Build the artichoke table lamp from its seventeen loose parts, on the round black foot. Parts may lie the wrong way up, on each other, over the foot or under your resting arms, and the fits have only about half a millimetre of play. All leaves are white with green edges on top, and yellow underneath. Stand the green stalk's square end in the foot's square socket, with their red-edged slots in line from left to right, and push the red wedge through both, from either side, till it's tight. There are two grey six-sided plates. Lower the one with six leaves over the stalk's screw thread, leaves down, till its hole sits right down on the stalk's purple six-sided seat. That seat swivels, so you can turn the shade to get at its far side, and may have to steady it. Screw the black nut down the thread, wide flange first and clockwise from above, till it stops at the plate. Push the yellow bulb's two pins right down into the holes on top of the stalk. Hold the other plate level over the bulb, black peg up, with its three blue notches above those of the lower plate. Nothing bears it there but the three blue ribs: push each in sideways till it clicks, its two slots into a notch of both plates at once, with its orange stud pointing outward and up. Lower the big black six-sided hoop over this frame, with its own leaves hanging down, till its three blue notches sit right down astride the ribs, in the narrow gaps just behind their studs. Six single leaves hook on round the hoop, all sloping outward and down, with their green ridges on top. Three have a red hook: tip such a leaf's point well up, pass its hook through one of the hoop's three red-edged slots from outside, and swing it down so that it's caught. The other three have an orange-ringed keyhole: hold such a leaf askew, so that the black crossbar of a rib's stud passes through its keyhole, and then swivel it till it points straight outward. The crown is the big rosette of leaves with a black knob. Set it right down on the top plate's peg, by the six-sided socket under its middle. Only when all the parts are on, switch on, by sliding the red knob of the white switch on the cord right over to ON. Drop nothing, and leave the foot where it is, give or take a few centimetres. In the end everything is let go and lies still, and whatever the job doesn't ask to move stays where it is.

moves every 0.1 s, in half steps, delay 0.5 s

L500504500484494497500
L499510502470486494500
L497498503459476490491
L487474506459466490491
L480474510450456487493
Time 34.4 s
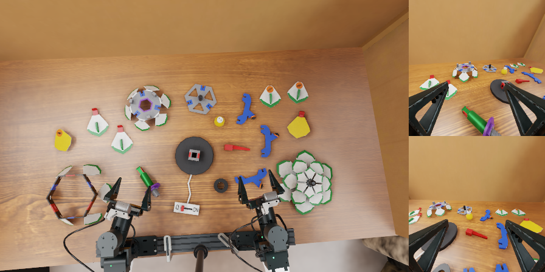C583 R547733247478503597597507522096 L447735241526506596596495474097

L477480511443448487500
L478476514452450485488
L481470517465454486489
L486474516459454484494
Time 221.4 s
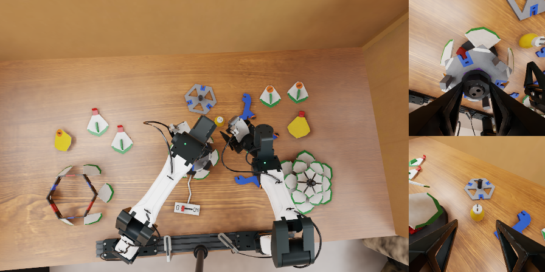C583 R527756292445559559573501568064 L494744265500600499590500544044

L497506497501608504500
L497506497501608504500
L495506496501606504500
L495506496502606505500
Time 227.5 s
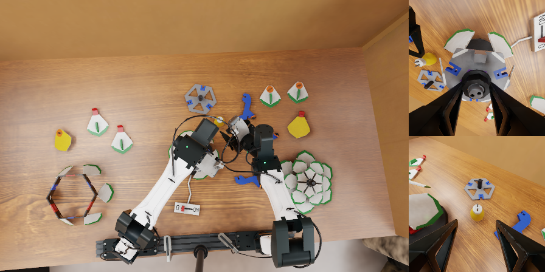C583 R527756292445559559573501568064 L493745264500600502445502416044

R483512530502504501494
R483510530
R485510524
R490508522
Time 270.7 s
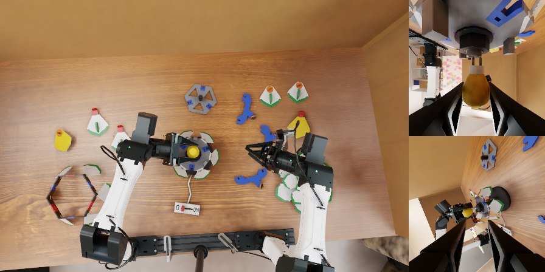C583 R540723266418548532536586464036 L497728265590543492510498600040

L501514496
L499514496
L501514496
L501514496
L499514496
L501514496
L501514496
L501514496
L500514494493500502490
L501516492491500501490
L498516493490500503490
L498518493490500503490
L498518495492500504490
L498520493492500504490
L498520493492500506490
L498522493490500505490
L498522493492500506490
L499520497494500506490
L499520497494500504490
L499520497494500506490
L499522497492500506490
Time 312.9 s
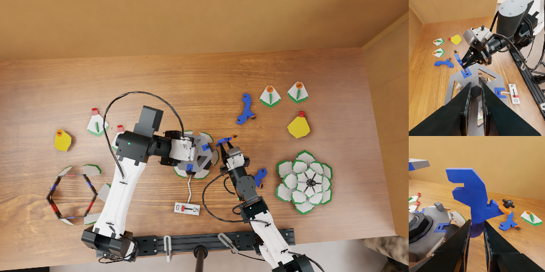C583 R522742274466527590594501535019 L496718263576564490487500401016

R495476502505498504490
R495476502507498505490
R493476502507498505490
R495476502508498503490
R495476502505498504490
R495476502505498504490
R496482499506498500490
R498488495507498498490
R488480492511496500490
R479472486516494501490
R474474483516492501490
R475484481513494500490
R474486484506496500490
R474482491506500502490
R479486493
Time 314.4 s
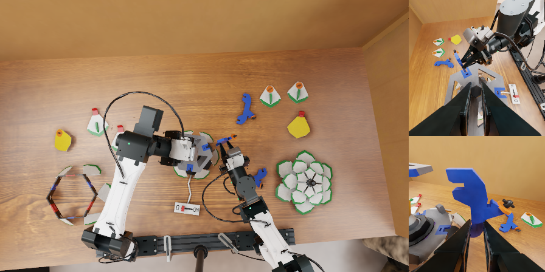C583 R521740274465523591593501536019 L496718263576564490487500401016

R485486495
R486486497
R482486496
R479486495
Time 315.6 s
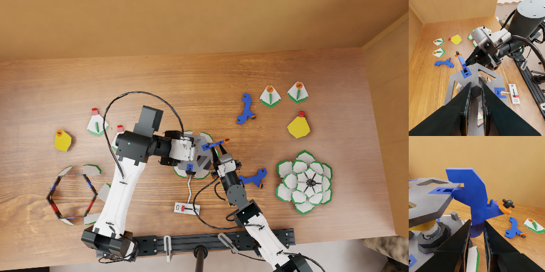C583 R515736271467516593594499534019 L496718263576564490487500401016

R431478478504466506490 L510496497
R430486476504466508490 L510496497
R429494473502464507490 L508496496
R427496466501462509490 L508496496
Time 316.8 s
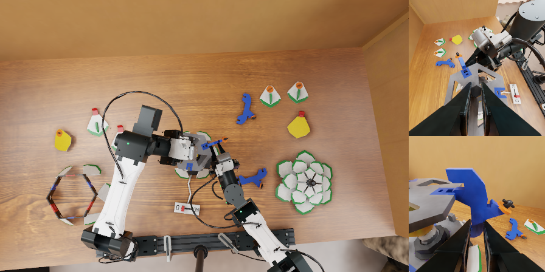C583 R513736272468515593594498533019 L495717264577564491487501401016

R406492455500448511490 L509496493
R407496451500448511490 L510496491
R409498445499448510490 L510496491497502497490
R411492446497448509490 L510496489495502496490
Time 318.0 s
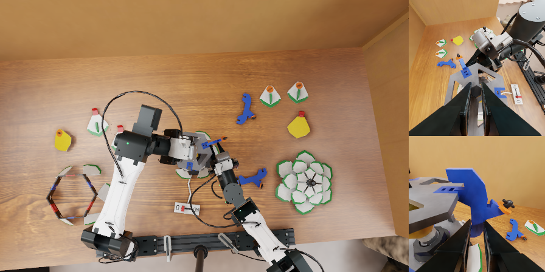C583 R513736273468516593594498533019 L495717265577563492488502401016

R439486462499464508490 L503500492
R445488464499468508490 L503502492
R449488465499470508490 L502502494498500499490
R457486470502476505490 L502502494
R463486472502478505490 L499504496497500501490
R466486476502480505490 L498504495
R466488476502480505490 L499504496
R466486476502480505490 L499504496
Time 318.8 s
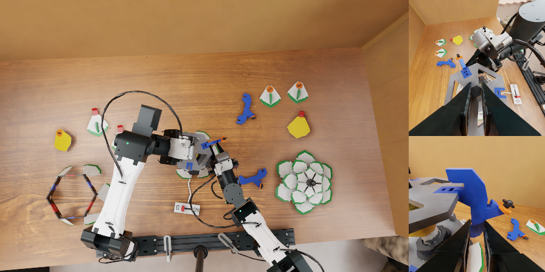C583 R512736273467516593594499534019 L495717265577563491488501401016

R466488476502480505490 L499504496
R466486476502480505490 L499504496
R466488476502480505490 L499504496
R466486476502480505490 L499504496
R466488476502480505490 L499504496
R466486476502480505490 L499504496
R466488476502480505490 L499504496
R466486476502480505490 L499504496
R466486476502480505490 L499504496
R466488476502480505490 L499504496
R466486476502480505490 L499504496
R466488476502480505490 L499504496
R466488476502480505490 L499504496
R466488476502480505490 L499504496
R466488476502480505490 L499504496
R466488476502480505490 L499504497
R468488476501480504490 L499504497
R467488478501480504490
R467488480502482505490 L499504502
R466488482502482505490 L499504502
R466490482502482505490 L499504502
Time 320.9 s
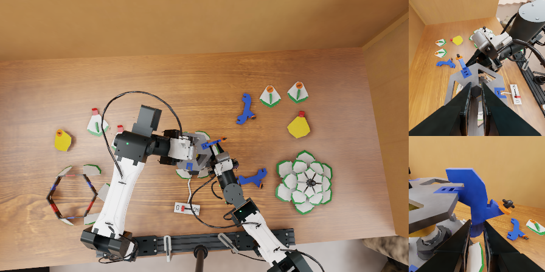C583 R513736272467516593594499534019 L495717264577563491488501401016

R466488482502480505490 L497504501
R466488482502480505490 L497504501
R484494492501490503490 L499504502
R504500501500500500490 L499504504
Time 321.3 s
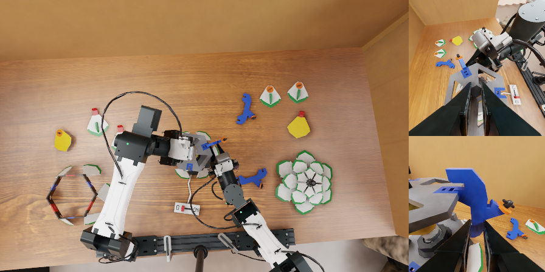C583 R513736272467516593594498534019 L495717264577563491488501401016

R513500505 L497504503
R521498507 L499504504
R545502516 L499504504
R564504522498498499490 L499504504
R559504518 L497504503
R558508516499500497490 L496502505
R553518512496498494490 L494502506
R561522515494500494490 L493502508
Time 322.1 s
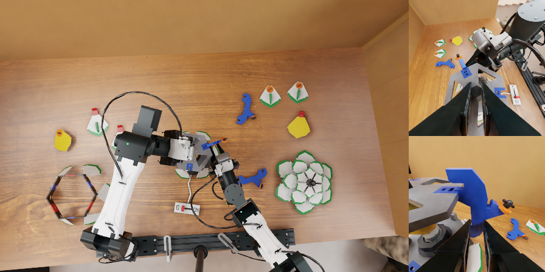C583 R513736272463517592593499537019 L495717264577563491488501401016

R545518509496500494490 L494502506
R521512501498500493490 L494500506
R506512496500502494490 L493500508
R504512495500506494490 L493500508
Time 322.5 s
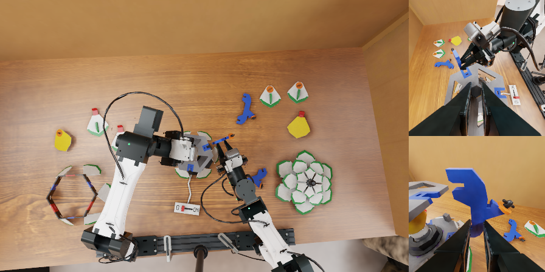C583 R521736275462517591592502538019 L496717263577563490487500401016

R504512495498508495490 L493500508
R506510496499510496490 L493500508
R510508497499512496490 L495500509
R511510500499514496490 L493500508
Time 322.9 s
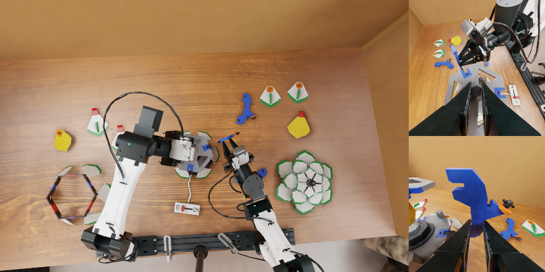C583 R523737276459518590591502541019 L496718263577563490487500401016

R516508501499514496490 L493500508
R522508503499514496490 L493500508
R526508505499514497490 L495500509
R526508505499514497490 L493500508
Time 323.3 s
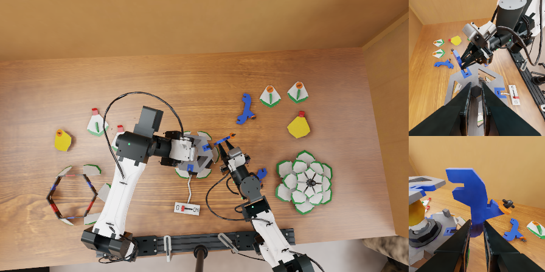C583 R519737274457518588590501544019 L496718263577563490487500401016

R526508505499514497490 L493500508
R524508504499512497490 L493500508
R524508504499512497490 L495500509
R524508504499512497490 L493500508
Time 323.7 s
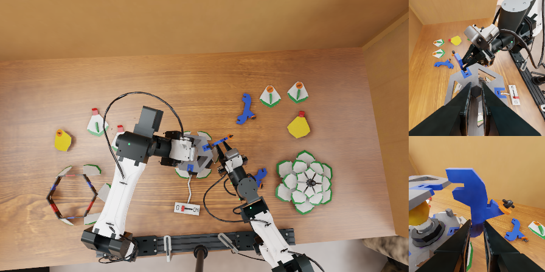C583 R518737274457518588590501544019 L496718263577563490487500401016

R524508504499512497490 L493500508
R524508504499512497490 L493500508
R524508504499512497490 L493500508
R521506505499510497490 L495500509
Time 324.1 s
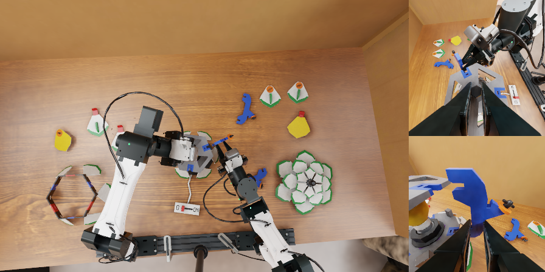C583 R518737274458518589590501543019 L496718263577563490487500401016

R517502506501508498490 L495500507
R513500505 L496500505
R509502503 L496500505
R509500503 L496500505
R509500503 L496500505
R508500503 L496500505
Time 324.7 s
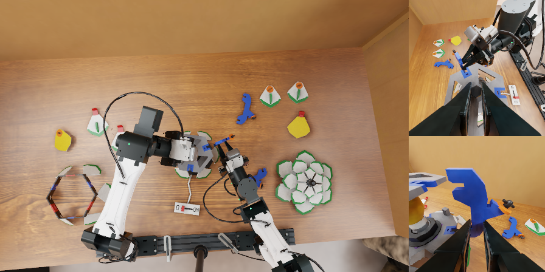C583 R520738274460519590591500540019 L496718263577563490487500401016

R508500503 L496500505
R508500503 L498500506
R508500503 L498500506
R508500503 L498500506
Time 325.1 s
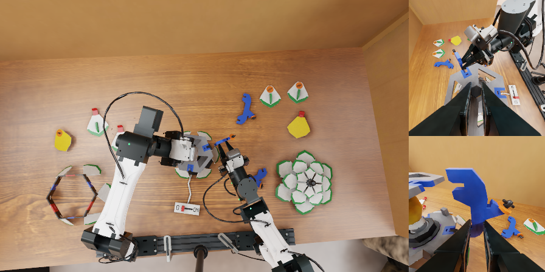C583 R520738274462519590592500539019 L496718263577563490487500401016

R508500503 L498500506
R504500501 L498500506
R502500501 L498500506
L499500504
L502498505502492501490
L507498505500486500490
L506500502498480499490
L500498494494476500490
L500496489494482500490
L500496487493490502490
L496500486494496500490
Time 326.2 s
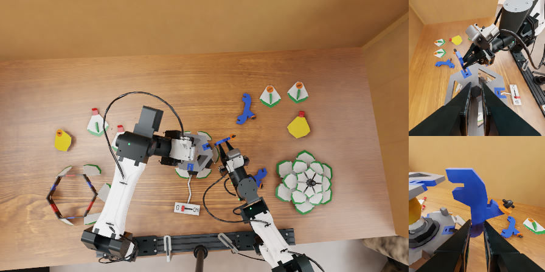C583 R521738274462519590592500539019 L496718265577563493489502401016

L494504487
L494502487
L496500486
L498498487
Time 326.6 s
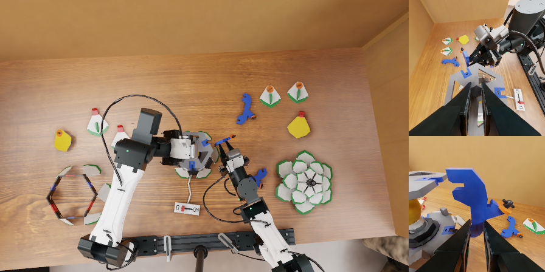C583 R521738274462519590592500539019 L496717266578563500499502400016

L498498487
L498496487
L498496487
L498496487
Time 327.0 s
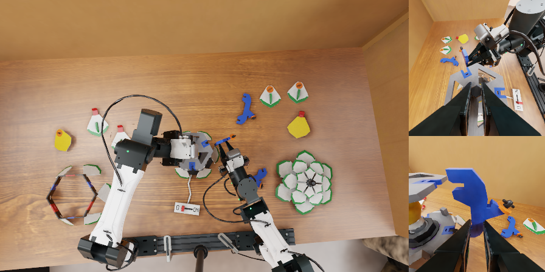C583 R521738274462519590592500539019 L496718265578563499499501400016

L498496487
L498496487
L498496487
L498496487
L499496491
L500498494
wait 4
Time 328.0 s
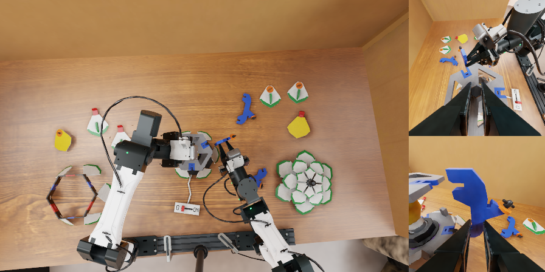C583 R521738274462519590592500539019 L496718264578563499499501400016

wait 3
R504498508
R506496515501500496490
R492498518498490495490
R472498520496478492490
R453494513496474494490
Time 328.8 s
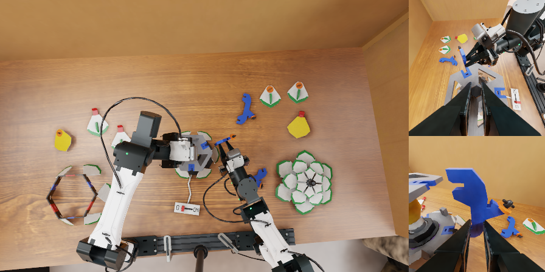C583 R521738274462519590592500539019 L496718264577563499499500400016

R439492504499474497490
R446492498497482501490
R454496497497488503490
R460494499499492504490
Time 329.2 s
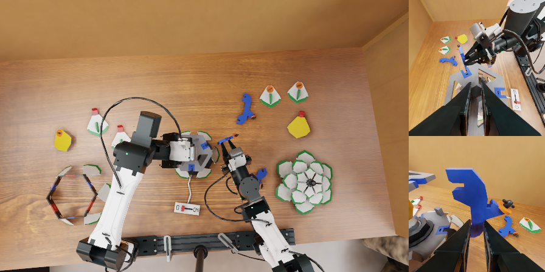C583 R522739276462521590592498539019 L496718264578563499499500400016

R464492500499494504490
R466494501
R468492501
R470492502
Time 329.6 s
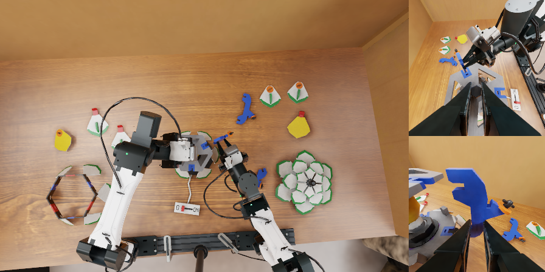C583 R519739276457523587589497545019 L496718264578563499499500400016

R472492503
R472492501
R470494500
R470494500
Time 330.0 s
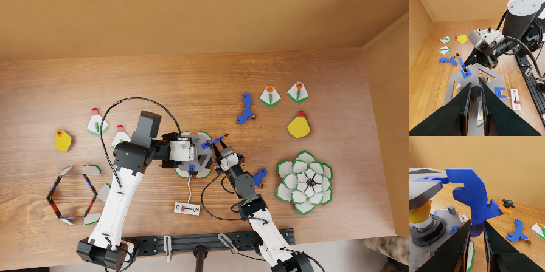C583 R515739274454523586588497548019 L496718264578563499499500400016

R472494501
R458488494498486506490 L502498501
R445484487496478505490 L504496499
R444486489498478506490 L504496501501500498490
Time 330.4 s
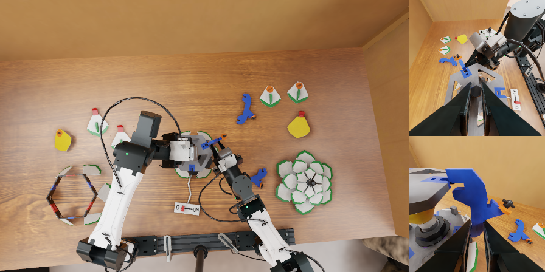C583 R514739274455523587588496546019 L496718264578563499499500400016

R447484494500480506490 L504496501
R448490492500478506490 L504494501
R446498490500478506490 L504496501
R445500483498476506490 L504496501503502497490
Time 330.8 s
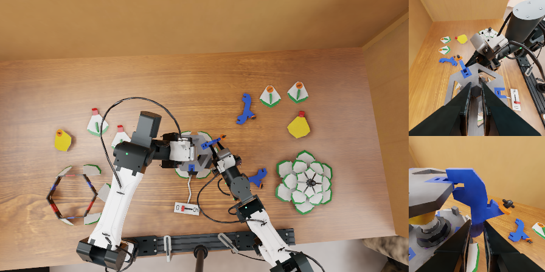C583 R512739273455524586588496547019 L496718264578563499499500400016

R445504477498474506490 L506496500
R444498472496472505490 L506496500
R441494469496470505490 L507496498
R437490469497468503490 L509498499
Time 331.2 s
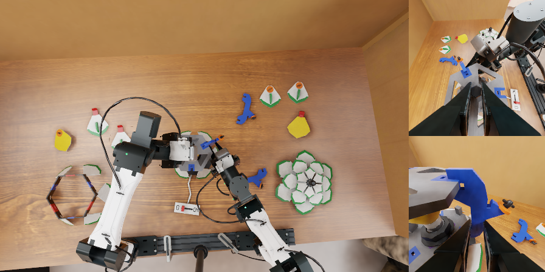C583 R512739273454524585588497548019 L495718264578563500500500400016

R432484470497466503490 L509496499501504496490
R427484472496464505490 L509494499501504496490
R423486473498464506490 L510494501502504494490
R423492471500464506490 L511494500502506494490
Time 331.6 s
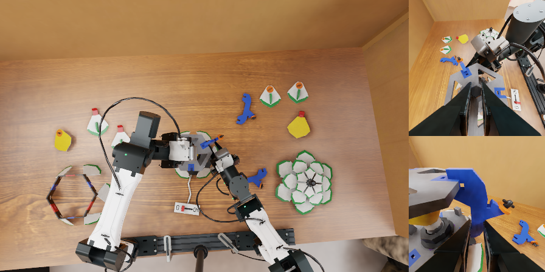C583 R511739273453522586588498548019 L495717264578563500500500400016

R423498471500464506490 L511494500502506494490
R426502468498464506490 L511494500502506494490
R430504463496464505490 L513494498502506494490
R428498462496464505490 L513494498502506494490
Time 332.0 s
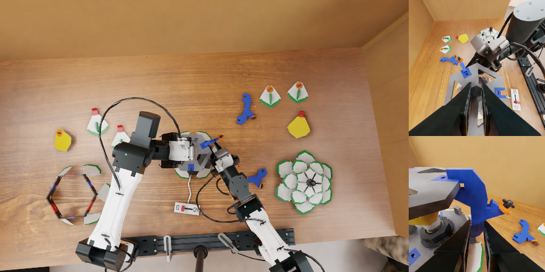C583 R511739273453524585587498549019 L495718264577563500500500400016

R428494464496464505490 L513494498502506494490
R428494464496464505490 L513494498501506496490
R428492464496464505490 L513494498502506494490
R428494464496464505490 L513494498502506494490
